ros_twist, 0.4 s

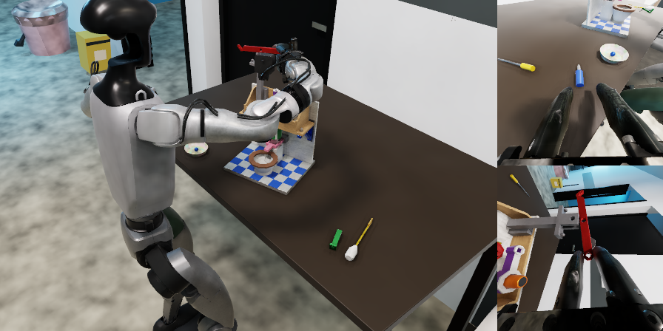R 396 -16 343, 41 91 -11, -4 14 99, 14. L 199 312 34, 59 -63 -50, -69 -72 9, 34. Camera -293 -829 783, 47 65 -60, 81 -58 0

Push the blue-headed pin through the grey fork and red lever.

right_twist: {linear: {x: -0.002, y: 0.003, z: 0.000}, angular: {x: 0.00, y: 0.00, z: 0.01}}
right_gripper: {position: 0.000}
left_twist: {linear: {x: 0.001, y: -0.001, z: 0.001}, angular: {x: 0.00, y: 0.00, z: 0.00}}
left_gripper: {position: 0.034}
